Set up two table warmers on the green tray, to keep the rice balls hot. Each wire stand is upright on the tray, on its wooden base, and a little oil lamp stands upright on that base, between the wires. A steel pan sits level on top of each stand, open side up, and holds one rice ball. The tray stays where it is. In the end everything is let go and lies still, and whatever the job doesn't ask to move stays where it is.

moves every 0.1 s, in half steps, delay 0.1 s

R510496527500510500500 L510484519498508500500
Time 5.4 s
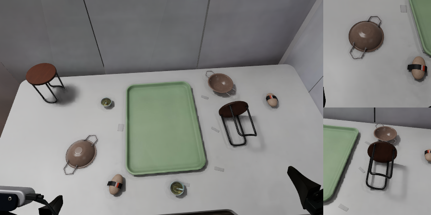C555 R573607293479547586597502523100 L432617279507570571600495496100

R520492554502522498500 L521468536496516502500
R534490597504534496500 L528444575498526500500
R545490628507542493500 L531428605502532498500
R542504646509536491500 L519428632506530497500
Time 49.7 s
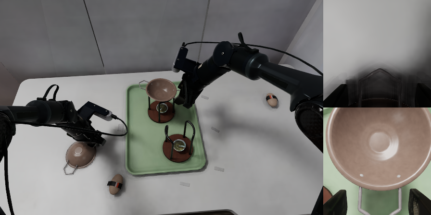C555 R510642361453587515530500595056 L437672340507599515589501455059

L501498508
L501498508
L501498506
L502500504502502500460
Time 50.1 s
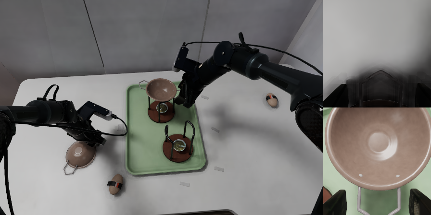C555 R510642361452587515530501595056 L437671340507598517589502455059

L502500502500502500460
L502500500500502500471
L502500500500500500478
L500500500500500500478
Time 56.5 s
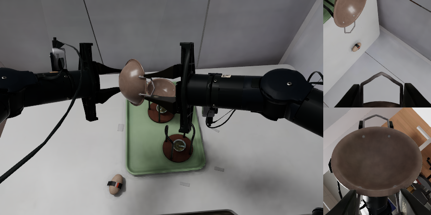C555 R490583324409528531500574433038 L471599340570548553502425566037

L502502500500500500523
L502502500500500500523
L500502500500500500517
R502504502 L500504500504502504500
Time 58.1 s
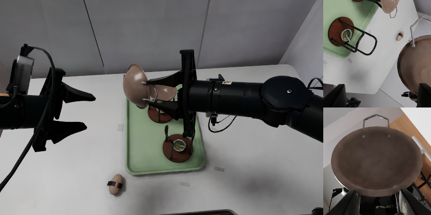C555 R493590323413534535511584447038 L456600312563570534550430551065

R545588510569492444490 L501634442508564571500
R547584508571488442490 L508644458512562569500
R548578506571486442490 L508648475514562569500
R550570506571482442490 L510652481514560569500
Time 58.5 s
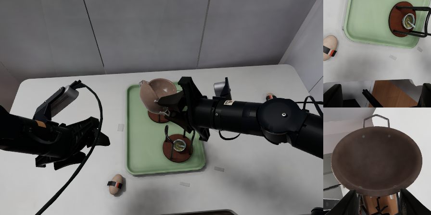C555 R499602323421544542537590476038 L459618304545587519584452525069

R550564506571480440490 L508650481514560569500
R548558504569476440490 L506636478515552563500
R548552502569476442490 L502622478513548557500
R546548500569472442490 L501600488511534539500
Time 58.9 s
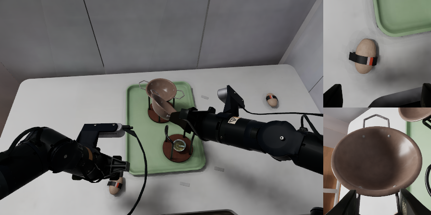C555 R508615322432552551568571518038 L463644299512598514598490485069

R544544500569470442490 L500586498508520525500
R540542497567470441490 L500552502505508510500
R538540497565468443490 L500526502
R534536497561470449490 L496508504
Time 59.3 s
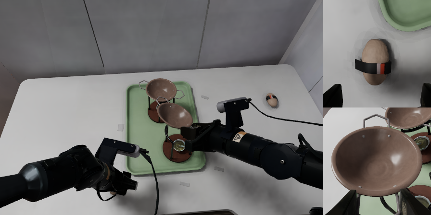C555 R515624320439554558579534551038 L464654298504598517597500476069

R530534497556472455490 L496506502
R516534497541478469490 L494506499
R508536501528486482490 L494506499
R500524502515494493490 L494504499
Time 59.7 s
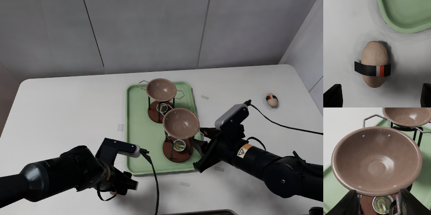C555 R519631319441552562574504567038 L463654298504598517597501476069

R498512502506498499490 L496502500
R496502502
R496500504
R498502504
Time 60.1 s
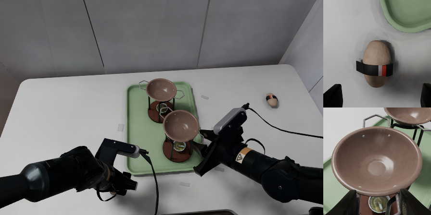C555 R519632319441551563574502567038 L463654298503598517597501476069

R498502504
hold
hold
hold
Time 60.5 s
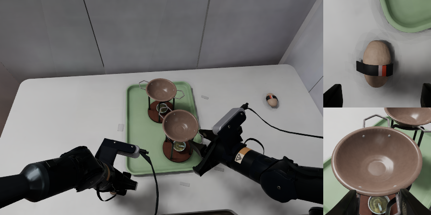C555 R519632319441551563574502567038 L463655298503598517597501476069

hold
hold
R504520502 L496526506
R506538504502500502490 L493550511500502500500
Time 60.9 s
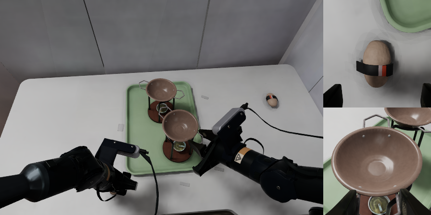C555 R518633319441551563574501568038 L463655298503599517597501476069

R504542504 L493568515
R502534502 L498570518502506500500
R502516502 L503560516
R502504504 L505548512
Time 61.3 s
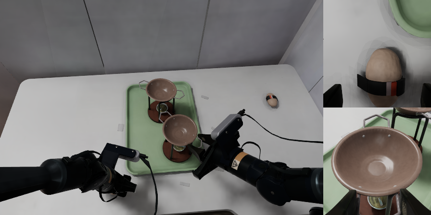C555 R519639320440550563573502568038 L462667300502599516596502474069

R504502502500500500520 L503528508
R504502500498502500520 L503512506
R504502500498502500514 L502502504
R504504500
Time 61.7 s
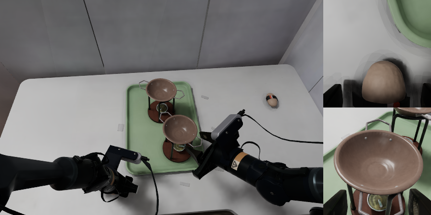C555 R519639320440549563573502568056 L462671301503599517596502473069

R504504500
R502502500
R502504500
L500500502500498498460
L502500502500498498460
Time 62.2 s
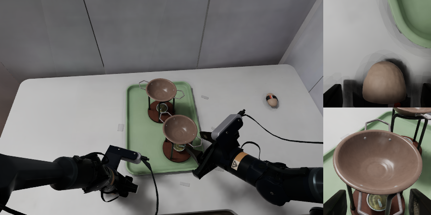C555 R519639320440549563573502568056 L462671301503599517596502474054

L500500500500500500468
L500500498500500500476
L500500498500500500476
L500500498500500500476
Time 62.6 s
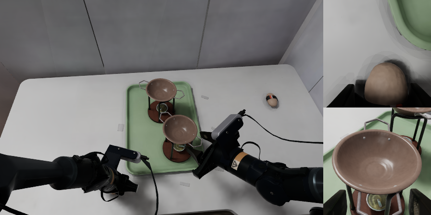C555 R519639320441550563574502568056 L462671302503598517597502474046

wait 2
R502498500496500500500
R502496500494500501500
R500496500490500503500
R496492502488498505500
R494488503490498503500
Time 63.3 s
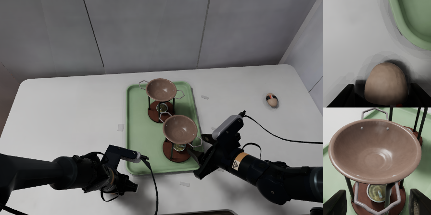C555 R520642319442555560575507566056 L462671302503598517597502474046

R494488503492498503500
R494486505
R494484505
R493482507504498502460
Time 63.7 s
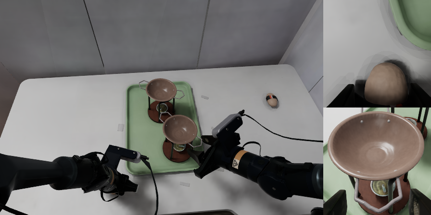C555 R520643318441558556575512565056 L462671302503598517597502474046

R493482507506498502460
R493480509506498502473
R493482507506498502478
R496486506504498502478
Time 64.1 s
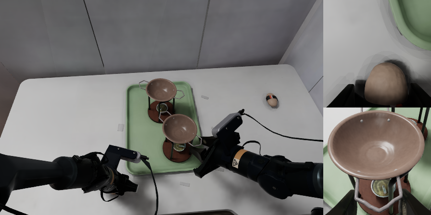C555 R520641319441557557574511566038 L462671302503598517597502474046

R498492504502500502478
hold
hold
R500498502508500499490
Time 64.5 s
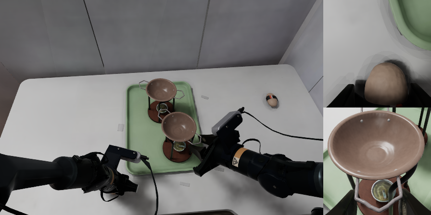C555 R519640319440556557574511567038 L462671302503598517597502474046

R500496502516500497490
R502502504518500498490
R504516500516502495490
R506522497510502495490
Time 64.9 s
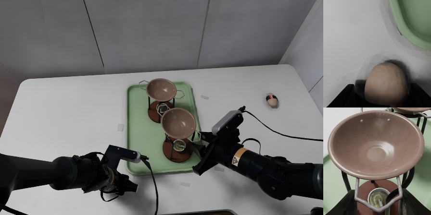C555 R519639321440551562574505567038 L462671302503598517597502474046

R506518497504500494490
R506514497500500496520
R504514494500500496520
R502514494500500496515
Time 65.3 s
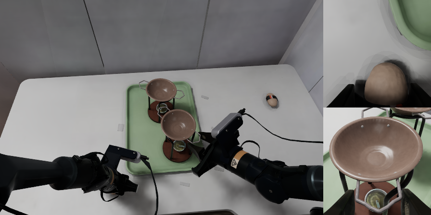C555 R519639321441550564574503567048 L462671302503598517597502474046

R504514494
R506514495
R504510494
R502506496
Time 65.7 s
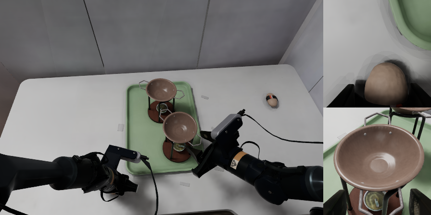C555 R519640321441550564574502567056 L462671302503598517597502474046

hold
hold
hold
hold
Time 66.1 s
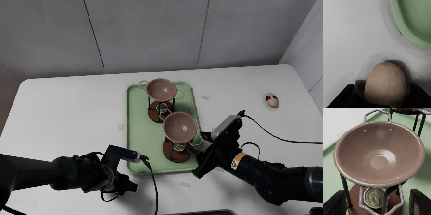C555 R519641320442550564574501567056 L462671302503598517597502474046

R513478487502500504500 L505462506504500496490
R526456474503500506500 L511424511508502495490
R538456503496508500500 L528400520506510495490
R543466538487518491500 L546394526502516498490
R551464585483528491505 L567386536504526496490
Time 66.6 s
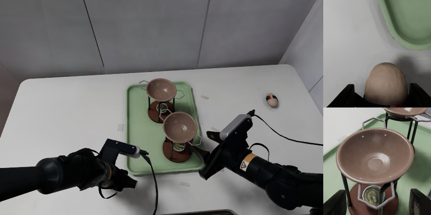C555 R525636320445552565577502564056 L464658304505598520595502470046

R555450615487532493505 L581380543506532495490
R570444624488534495505 L592376550509536493490
R584450620489534493500 L598376554511538491490
R603468607483534489505 L605386559511540489490
